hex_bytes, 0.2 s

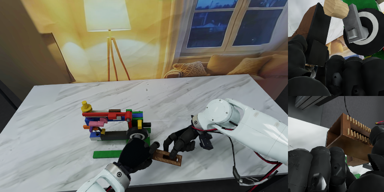R 99 567 257, -70 24 -68, 19 -85 -50, 59, tips -5 -106 212, 14 -174 211, -1 -111 118, 8 -116 107, 22 -114 97. L 12 545 263, 54 80 25, 24 -43 87, 36, tips -18 133 200, -7 168 193, -10 125 107, -2 127 93, 8 125 80. Camera 704, -1 70 72, 100 2 0

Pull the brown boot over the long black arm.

7F27FE70280080080057A8008008008008008008008008008008008008008008007E27747B08617E7807FFF800800800800800800800800800800800800800800800
